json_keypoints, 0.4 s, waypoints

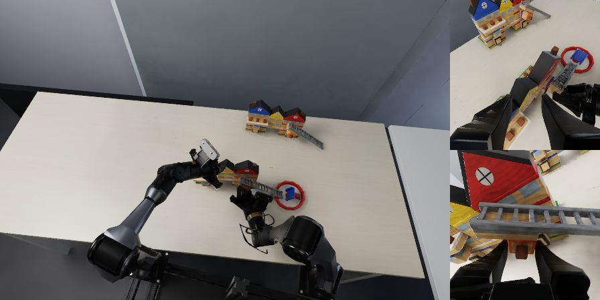R 291 -16 75, 89 29 -34, 4 -81 -58, 36. L 315 92 224, 52 -55 -65, -73 -68 -2, 36. Camera -120 43 1056, 51 3 -86, 10 -99 3
{"right": {"points": [183.6, -51.0, 115.9, 289.8, 6.2, 91.0, 291.9, -39.0, 58.5]}, "left": {"points": [251.7, 158.1, 302.6, 294.1, 73.3, 223.8, 335.2, 111.6, 224.7]}}

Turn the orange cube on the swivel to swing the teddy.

{"right": {"points": [172.8, -56.3, 119.0, 278.8, 4.9, 97.2, 281.4, -47.9, 59.0]}, "left": {"points": [251.4, 158.0, 302.2, 294.0, 73.4, 223.5, 334.8, 111.3, 224.5]}}
